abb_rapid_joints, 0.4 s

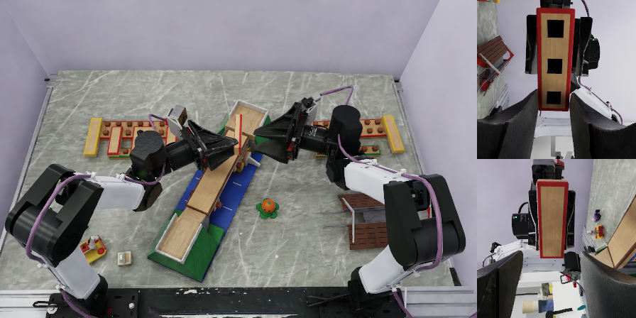R joints 12 90 42 38 -57 81, 324 -73 230, 36 93 -8, -1 -9 -100, 59. L joints -31 96 37 60 33 -94, 309 -9 226, 47 -88 4, 3 6 100, 31. Camera -189 9 974, 52 -4 -85, -2 -100 3
T_ROB_R: MoveAbsJ [11.5,90.3,41.8,38.1,-57.0,80.9], vmax, fine, tool0;
T_ROB_R: g_MoveTo 59.2;
T_ROB_L: MoveAbsJ [-30.9,96.3,36.7,59.7,32.7,-94.1], vmax, fine, tool0;
T_ROB_L: g_MoveTo 31.3;

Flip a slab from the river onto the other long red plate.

T_ROB_R: MoveAbsJ [12.0,91.4,43.2,40.0,-56.7,81.4], vmax, fine, tool0;
T_ROB_R: g_MoveTo 59.9;
T_ROB_L: MoveAbsJ [-30.6,98.6,37.1,65.7,33.8,-94.6], vmax, fine, tool0;
T_ROB_L: g_MoveTo 0.0;
